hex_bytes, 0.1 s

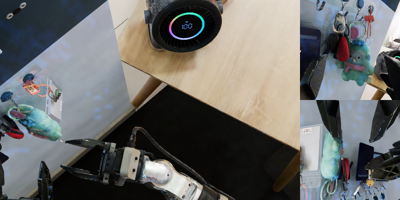R -146 795 37, -94 -29 19, -17 -8 -98, 39. L -222 756 17, 2 -29 96, 97 -24 -9, 80. Camera 974, 0 99 17, 100 0 0

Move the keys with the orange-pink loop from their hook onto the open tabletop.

7787C47F889C8957EA8D9800800800800800800000
